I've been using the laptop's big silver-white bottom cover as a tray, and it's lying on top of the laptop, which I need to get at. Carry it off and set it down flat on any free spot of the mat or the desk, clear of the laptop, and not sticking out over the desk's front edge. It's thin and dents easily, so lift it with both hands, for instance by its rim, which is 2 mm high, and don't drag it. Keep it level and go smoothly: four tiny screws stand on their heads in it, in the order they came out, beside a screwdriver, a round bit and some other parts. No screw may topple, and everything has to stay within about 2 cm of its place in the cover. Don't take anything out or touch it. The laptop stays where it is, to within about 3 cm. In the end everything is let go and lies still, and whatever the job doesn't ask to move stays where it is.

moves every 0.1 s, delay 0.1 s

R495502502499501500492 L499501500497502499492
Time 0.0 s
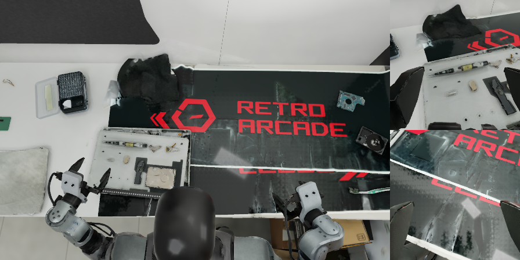C569 R572716291469559575593504535082e572712226 L435721308537528589593498462082e445729243

R489504503499502500492 L498502501495504497492
R488504503499502500495 L498503501494504497495
R487505503498502500491 L499504501494504496490e485489493
R486505504498502500491 L499503501494505496491e483487491
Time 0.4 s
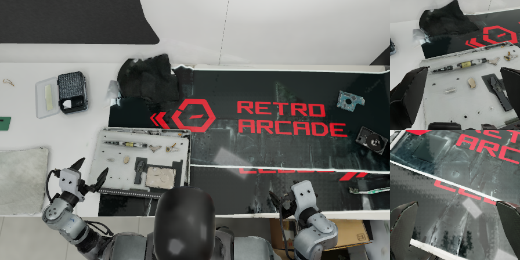C569 R568717292470560575594505533070e572712228 L434722308541532585591493459070e441727243

R484506504498503500495e504496503 L499503501493506496495
R484507503498503500500e505493500 L499502502493505496500
R484504501 L498502501495503497500
R485503502498500501491 L498503500495503497491
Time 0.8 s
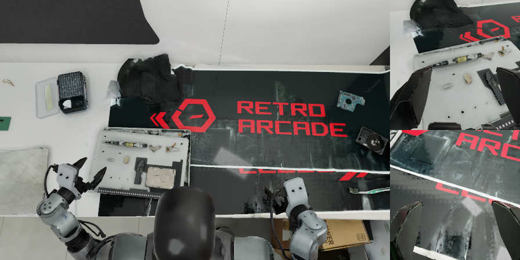C569 R565719294473561575595506529066e573712229 L434723308547537580588487455066e436723242

R486504503498501500491 L498502500494504497491e486485495
R481505502498500502495 L497502501493505497495e483481495
R481505503498502502500 L498502502493506497500
R486504502 L498500502496504497500
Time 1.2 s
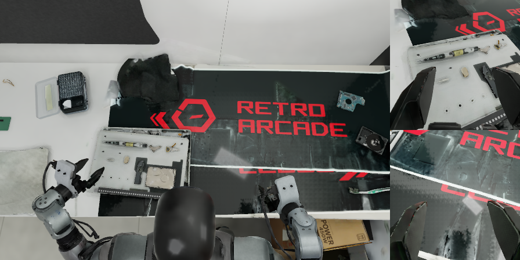C569 R561721295476562575596505527057e575710229 L433725307552542574585480452057e432719241

R484504501498500502492e505488493 L497501501495504498491
R485504503499501502492e506483489 L497501501495504498491
R483504505499502502495 L496501502494505498495e488481501
R481502507500502503500 L497502501494505498500e488479500
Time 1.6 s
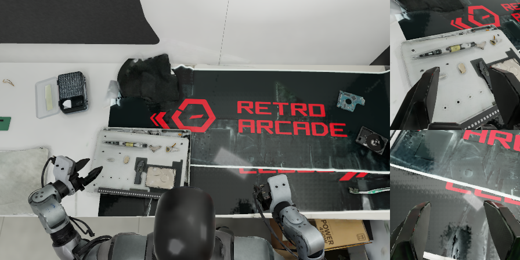C569 R557723296478565573597506524049e577706228 L433726307557546568582474449049e429715243

R485501504 L497500501496504498500
R485503503499501502491e507485500 L497499502497504498490
R485504504499502502491e508483501 L496500502495504499491
R483504505499502502495 L496501503494505499495
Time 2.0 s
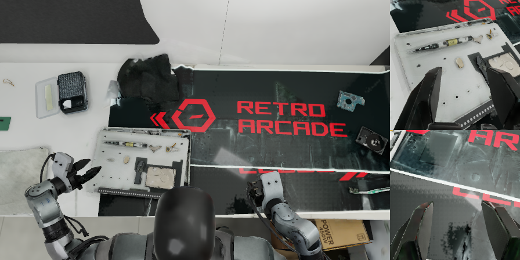C569 R551725298480566572597507521041e579702229 L432727307562550560578468446041e425709244

R482502506500503503500 L496502502494505498500
R487502503 L496501501496503499500e493482503
R487504503499502502491 L495501501495503500491e493480503
R486505504499502501491e507487513 L496500503495504499491
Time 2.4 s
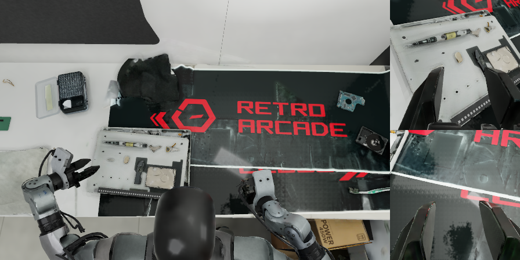C569 R547726299480566573598508519038e581699231 L431728307565554553575463445039e424705247

R483505504498502501495e508485518 L495501505495504499495
R483505504498503502500 L495503503494504499500
R488503504499503503500 L495502501496502500500
R487505501498503502492 L494503501495502501491e498485509
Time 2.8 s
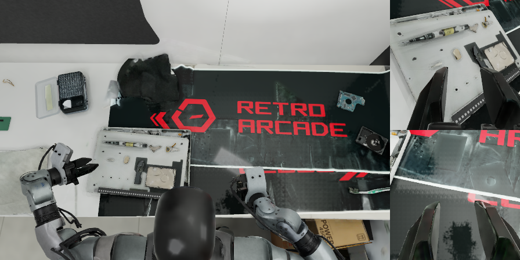C569 R542727302482566573598510516032e583696238 L431730308569556545571457444032e422699251

R487506501498503501492e501498519 L493504502494502502491e498484512
R484506502498502501495e500500523 L493503505495503501494
R484508501497502501500 L494506503494502500500
R488505500 L493505501495501501500
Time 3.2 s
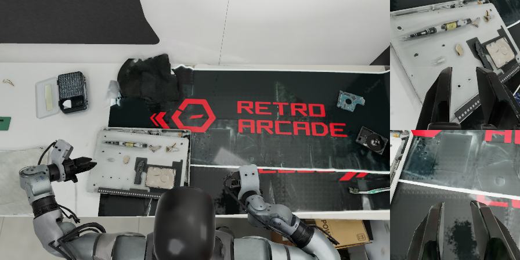C569 R538729303484567572599510512023e583698245 L430731309571558539569454444023e423696256

R487506500498502501491 L491507500494500503491
R487507501498503501491 L491507502495500503491
R484506503498502501495 L490508503494500503495
R487508503497503500500e490514520 L490508501493500503500
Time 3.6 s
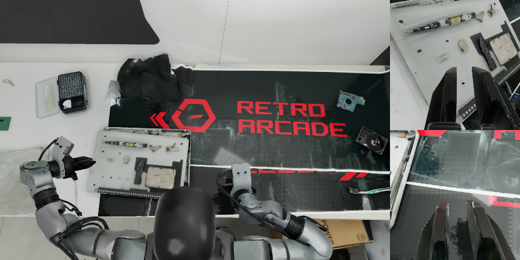C569 R533731304484568571599512510015e581702250 L428733310570562535569452446015e423695261

R491505502 L492506499495499502500
R490505502499502500500 L491509498495497503500
R489505504500503500500 L491508501497496503500
R485504506500503501500 L491506506498496504500
